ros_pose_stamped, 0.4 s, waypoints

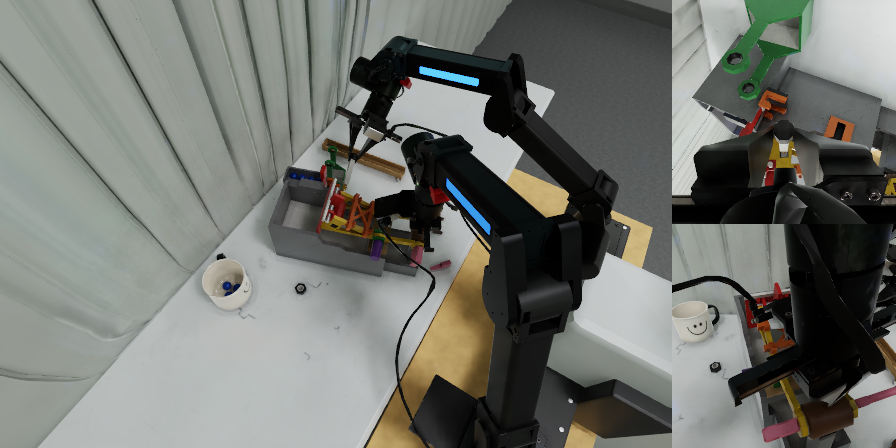R 517 -119 152, 2 75 -66, -86 -33 -40, 19. L 289 -28 156, 0 -11 -99, -50 86 -10, 0. Camera 192 420 874, 30 -42 -86, -83 -56 -1
right_pose: {position: {x: 0.5171, y: -0.1186, z: 0.1521}, orientation: {x: -0.791, y: 0.451, z: 0.196, w: 0.363}}
right_gripper: {position: 0.0195}
left_pose: {position: {x: 0.2892, y: -0.0276, z: 0.1563}, orientation: {x: 0.259, y: -0.964, z: 0.054, w: 0.015}}
left_gripper: {position: 0.0000}

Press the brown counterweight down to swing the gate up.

right_pose: {position: {x: 0.5131, y: -0.1093, z: 0.1521}, orientation: {x: -0.794, y: 0.448, z: 0.195, w: 0.362}}
right_gripper: {position: 0.0000}
left_pose: {position: {x: 0.2876, y: -0.0286, z: 0.1530}, orientation: {x: 0.257, y: -0.965, z: 0.047, w: 0.014}}
